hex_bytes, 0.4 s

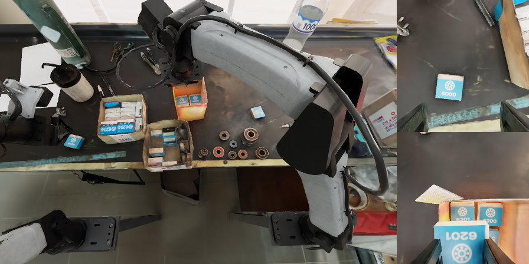R -46 411 354, -10 92 39, 98 2 20, 36. L -374 426 195, 2 91 42, 100 2 -9, 63. Camera 548, 2 91 41, 100 -2 0

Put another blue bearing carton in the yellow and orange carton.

7FF7F48508047ED801ACC71072487E7E080F8305D7
